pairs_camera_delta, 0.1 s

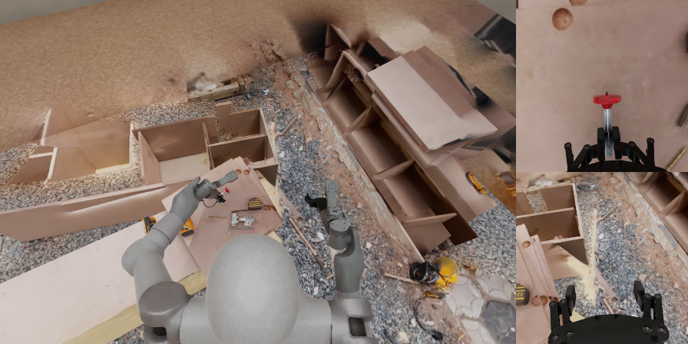R 249 98 1101, -6 -44 90, 100 -7 4, 70. L -193 116 1331, 15 15 98, 64 74 -21, 10. Camera 1272, 1 -50 -87

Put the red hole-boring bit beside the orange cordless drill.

L: position x=-55 y=+4 z=-16 rotation rx=+0.0 ry=-1.3 rz=-1.0 grip=-10
